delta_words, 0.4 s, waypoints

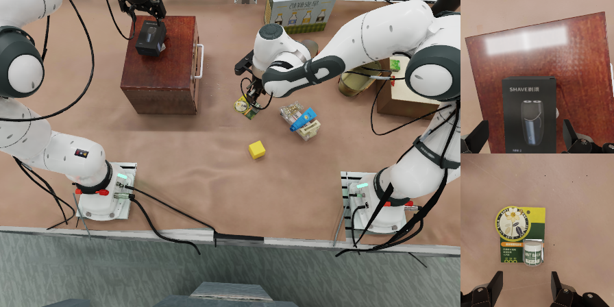R 112 983 597, -1 100 -2, 68 2 73, 62. L -300 772 778, -3 100 2, 98 3 -18, 88. Camera 1080, 0 94 34, 100 0 0

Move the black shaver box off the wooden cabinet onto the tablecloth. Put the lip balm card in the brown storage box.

R left 4 down 5 away 5 tipaway 1 ccw 1 tipright 1 open 1 L up 9 near 9 tipnear 1 tipright 1 open 1
